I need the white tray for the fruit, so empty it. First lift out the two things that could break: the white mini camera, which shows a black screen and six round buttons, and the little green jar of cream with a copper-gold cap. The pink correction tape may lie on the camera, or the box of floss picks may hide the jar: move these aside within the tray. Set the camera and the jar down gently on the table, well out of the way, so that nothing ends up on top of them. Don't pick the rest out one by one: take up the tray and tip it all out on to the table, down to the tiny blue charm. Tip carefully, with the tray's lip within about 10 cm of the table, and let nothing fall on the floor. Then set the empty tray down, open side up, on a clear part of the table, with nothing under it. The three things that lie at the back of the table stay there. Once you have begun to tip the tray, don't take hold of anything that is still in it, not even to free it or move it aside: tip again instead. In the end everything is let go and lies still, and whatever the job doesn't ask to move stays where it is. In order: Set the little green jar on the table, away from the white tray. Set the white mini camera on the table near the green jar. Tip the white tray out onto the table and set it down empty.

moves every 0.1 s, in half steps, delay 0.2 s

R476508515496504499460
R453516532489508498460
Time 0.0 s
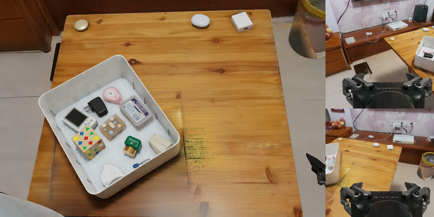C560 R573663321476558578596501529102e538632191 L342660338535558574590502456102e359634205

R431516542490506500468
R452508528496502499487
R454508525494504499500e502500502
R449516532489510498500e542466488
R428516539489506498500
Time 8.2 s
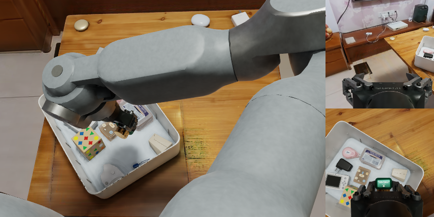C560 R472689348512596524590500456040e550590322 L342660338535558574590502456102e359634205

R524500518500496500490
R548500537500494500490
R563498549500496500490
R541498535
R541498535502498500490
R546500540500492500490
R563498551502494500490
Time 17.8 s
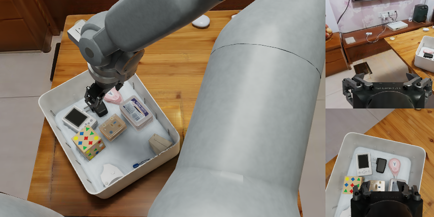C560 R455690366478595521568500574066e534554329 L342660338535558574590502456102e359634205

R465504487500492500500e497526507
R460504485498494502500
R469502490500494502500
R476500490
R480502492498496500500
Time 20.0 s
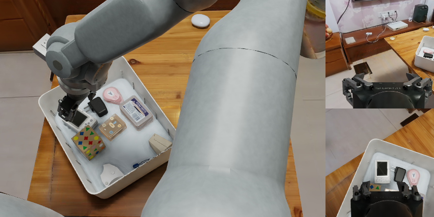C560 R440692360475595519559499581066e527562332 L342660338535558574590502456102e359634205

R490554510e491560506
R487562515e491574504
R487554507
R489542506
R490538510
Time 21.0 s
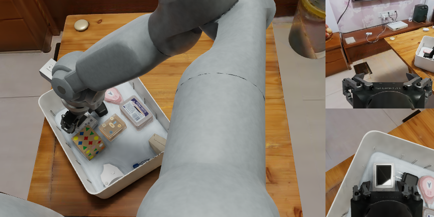C560 R434715364476595518559500581061e520584334 L342660338535558574590502456102e359634205

R500500498500500500460
R500500500500500500460
R500500500500500500460
R496476501
R494450503
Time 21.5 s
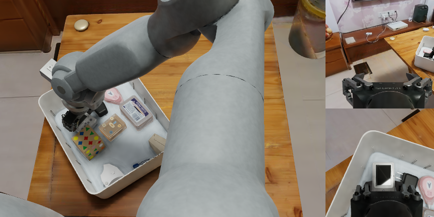C560 R434716365476595519559499580055e520584334 L342660338535558574590502456102e359634205

R498416511
R504400511
R509392513e538434495
R512392510e537430491
R507436507
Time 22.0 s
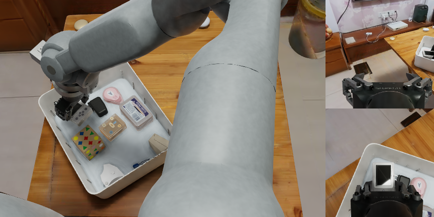C560 R434699366476595518560500580055e524575334 L342660338535558574590502456102e359634205

R503476506
R504500497
hold
hold
R529500513500504500490
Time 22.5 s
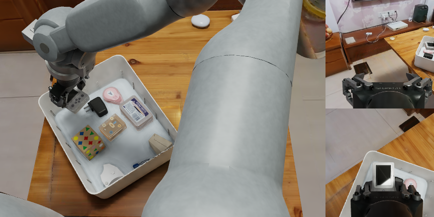C560 R435688367476595519560500580055e528567333 L342660338535558574590502456102e359634205

R553500530500510500490
R567500542500514498490
R542498528500508500490e505470495
R542498528502508500490e505466495
R556498534502510498490
R567500540500514500490
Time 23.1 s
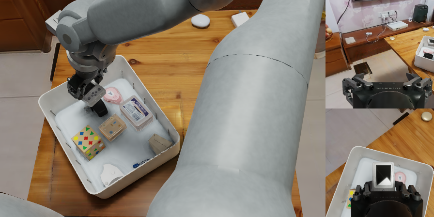C560 R446689373477595519565500576055e533564331 L342660338535558574590502456102e359634205

R544498528500510500490
R544498528502508500490e505476495
R553498532500510500490e507474493
R572498543502512498490
R545498530502508500490
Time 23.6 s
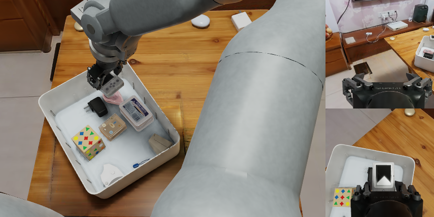C560 R458689380478595521571501570055e537561329 L342660338535558574590502456102e359634205

R544498528502508500490
R554498534500512500490e505482495
R570498545502514498490e507480493
R545496532502508498490
R542498528500508500490
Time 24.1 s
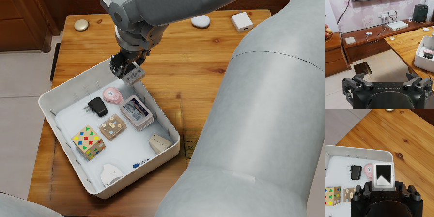C560 R472689387481595523578501563055e541558327 L342660338535558574590502456102e359634205

R556500534500510500490
R572500543502514500490e507488495
R546500526502510500490e494482499
R546498528502508498490
R551498533500510500490
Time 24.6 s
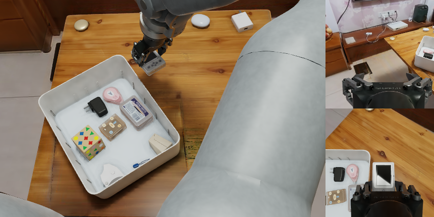C560 R485689395483595525583501556055e543556326 L342660338535558574590502456102e359634205

R570498543502514498490
R548500527502508498490
R541500525500508500490
R553502530500510500490e493496503
R571502541500514500490e493496503
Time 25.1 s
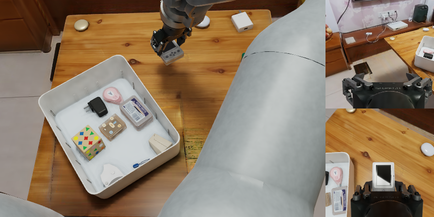C560 R496688402485595526587500549055e545556325 L342660338535558574590502456102e359634205

R549498529502508498490
R545498530502508498490
R553504532500510500490
R571506541500514500490
R550504527502510500490e491504506
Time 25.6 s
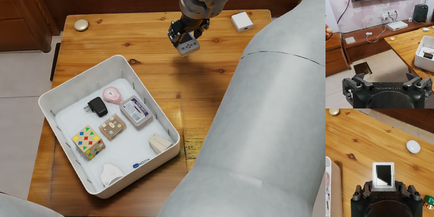C560 R508689409487595527591500542055e544557326 L342660338535558574590502456102e359634205

R543514524502508500490e485510509
R546526528500508498490
R558532534500510498490
R539550523500508498490
R521562514
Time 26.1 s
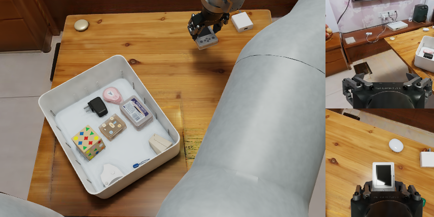C560 R521693416489595528594500534055e543562327 L342660338535558574590502456102e359634205

R509560504
R507550503
R505542505
R501538504
R500530502
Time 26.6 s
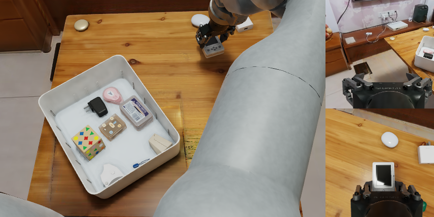C560 R526706419491595528595500531055e540574329 L342660338535558574590502456102e359634205

R501522504
R500518502
R500514502
R500512502
R500512502
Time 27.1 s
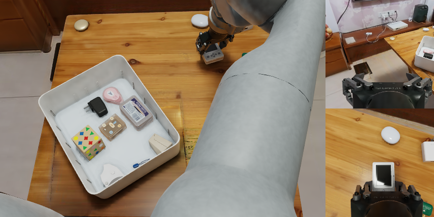C560 R526713419491596528595500531055e538580330 L342660338535558574590502456102e359634205

R498512502
R498512502
R498510502
R500504502502500500517
R500500502502500500517
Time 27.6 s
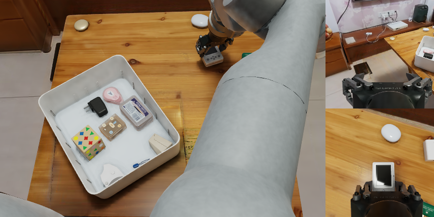C560 R526716419491596528595500531055e537583330 L342660338535558574590502456102e359634205

R500500500500500500514
R498498502500500500505
hold
hold
hold
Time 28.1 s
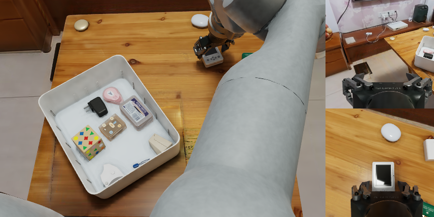C560 R526716419491595529595499531070e538581329 L342660338535558574590502456102e359634205

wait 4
R506456487
R509414474
R506390466502498502500
R499396455502496502500
R480410441502494502463
R465418436504494501463e548414454
R449452435502494502474e532444465
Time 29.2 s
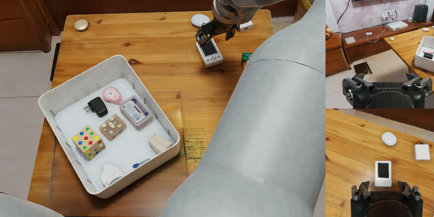C560 R527694412491595531595498532065e547561325 L342660338535558574590502456102e359634205

R438478443503494504491
R436492445502494502500
R439496447502494502500
R435502450502494502500
R437506449502494502500
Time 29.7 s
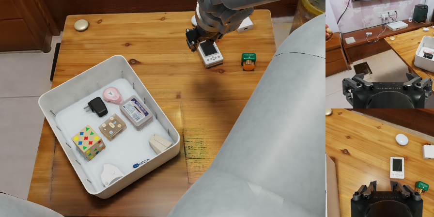C560 R515685399490593534593497537034e553549318 L342660338535558574590502456102e359634205

R459504467
R459502467
R450502465502498500500
R433504450502494502500e502510502
R459504465e508512498
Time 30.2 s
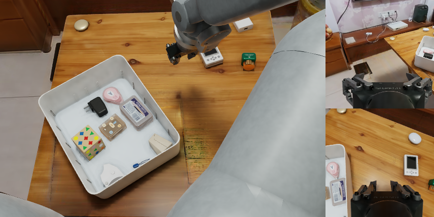C560 R503685390488593536592496539034e552547318 L342660338535558574590502456102e359634205

R459506465500496502500
R452506463504496499500
R435508448502494502500
R458508461
R461506465498496500500e499516506
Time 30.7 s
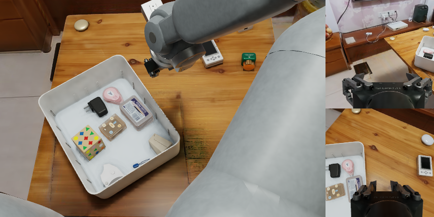C560 R490686382487591539591495542034e551549320 L342660338535558574590502456102e359634205

R452506463502496500500e496522509
R435508450502494502500
R458508463
R458506463
R452504461502498500500
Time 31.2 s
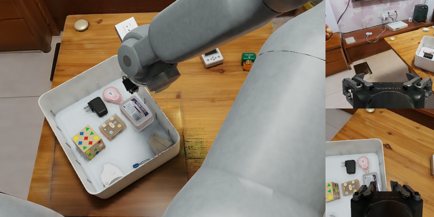C560 R478687373486591540589494545034e548552322 L342660338535558574590502456102e359634205

R435506448502494502500
R461506465e494524509
R463506465500496500500e496530509
R452506461502496502500
R433508448502494502500
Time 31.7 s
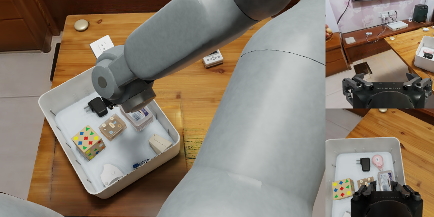C560 R468687365485590541588493547034e543555326 L342660338535558574590502456102e359634205

R461506465
R461504465500496502500e493534507
R454504462502496500500e490548510
R437508447500494502500
R457506466
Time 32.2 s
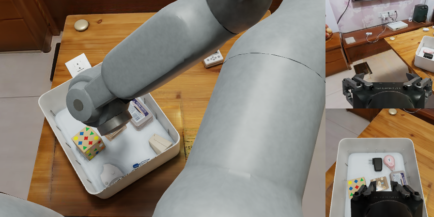C560 R457688357484588544587491549034e538562329 L342660338535558574590502456102e359634205

R461506467e487542507
R452504463502498500500e481558508
R439506451502494502500
R459504465
R468504474e494548499
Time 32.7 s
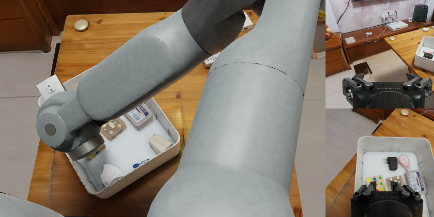C560 R444689348482588545585491552034e533573332 L342660338535558574590502456102e359634205

R471504477500498500500e499558496
R470506473
R476502480500498502500
R481502485e499540494
R487502486e506546491
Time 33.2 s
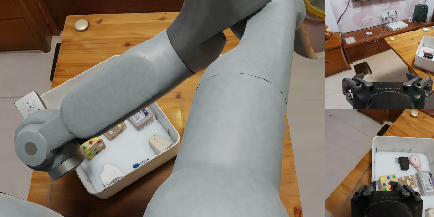C560 R436690342481587545584491554034e529583332 L342660338535558574590502456102e359634205

R489504486
R488502490
R490502492502500500500
R490502492e502534491
R490504492e506538491
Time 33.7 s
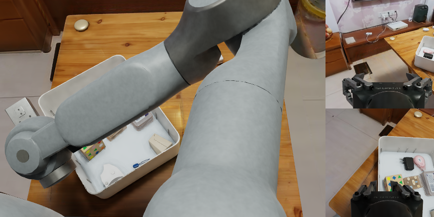C560 R433690340480587546583491554034e528589332 L342660338535558574590502456102e359634205

R495504493
hold
hold
hold
hold
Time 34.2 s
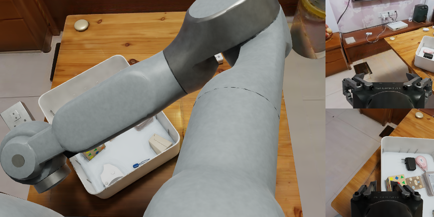C560 R431690339480587546583490554034e528594330 L342660338535558574590502456102e359634205

R495528507500498500490
R491554516500500500490
R493568518500502498490e497560482
R491564516500500498495e504568477
R494558509
R496550511
R499530506e507538482
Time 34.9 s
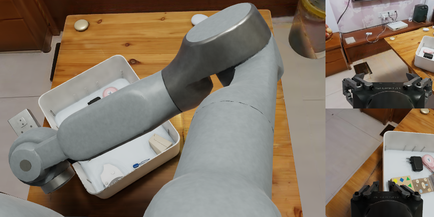C560 R429703342480586546583490555022e527604328 L342660338535558574590502456102e359634205

R502514500500500500478e511530484
R502504498498502502478
R500500500500502500488
hold
hold
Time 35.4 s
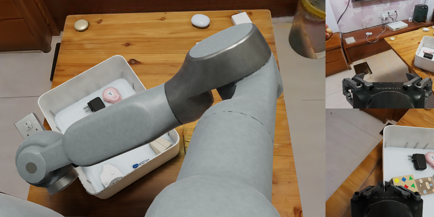C560 R429708343480587546583490555003e528610325 L342660338535558574590502456102e359634205

hold
R498488500
R498478500
R498456502
R497438507e525498493
